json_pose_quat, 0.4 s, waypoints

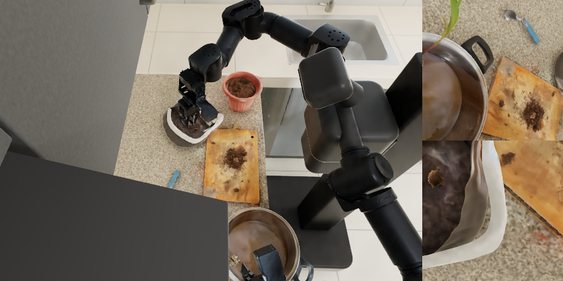R 486 -117 112, 11 9 -99, 75 64 14, 18. L 273 432 245, 22 -60 -77, -94 -35 1, 41. Camera 383 551 1054, 1 -53 -85, -100 -2 0
{"right": {"position": [0.486, -0.117, 0.112], "rotation": [0.030, 0.419, 0.905, 0.066], "gripper": 0.018}, "left": {"position": [0.273, 0.432, 0.245], "rotation": [0.199, 0.773, -0.535, 0.279], "gripper": 0.041}}

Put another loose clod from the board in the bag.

{"right": {"position": [0.500, -0.141, 0.063], "rotation": [0.028, 0.423, 0.904, 0.065], "gripper": 0.038}, "left": {"rotation": [0.198, 0.772, -0.536, 0.279], "gripper": 0.040}}
